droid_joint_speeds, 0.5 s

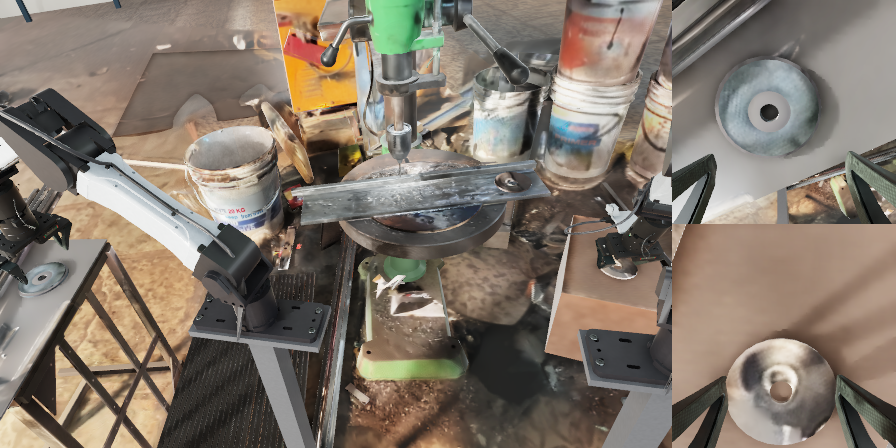R joints -16 176 114 -13 -10 -29, 503 -398 244, 29 9 -95, 25 -97 -2, 82. L joints 80 146 122 -57 2 1, 98 798 511, 7 15 -99, 98 -20 4, 98. Camera -413 4 1065, 75 24 -61, 22 -97 -11

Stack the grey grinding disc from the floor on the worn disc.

[-0.01, -0.47, -0.65, 0.16, -0.19, -0.29, 0.32, -0.05, -0.38, -0.51, 0.04, 0.29, 0.14, 0.00]
